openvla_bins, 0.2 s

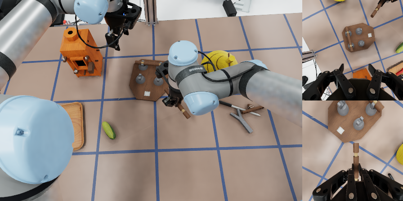R 106 9 788, 6 43 90, 83 -53 19, 18. L -119 -241 795, 6 42 90, -37 85 -37, 84. Camera 798, -5 -42 -91

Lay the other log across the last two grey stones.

124 123 130 128 125 121 1 120 126 124 128 129 132 244
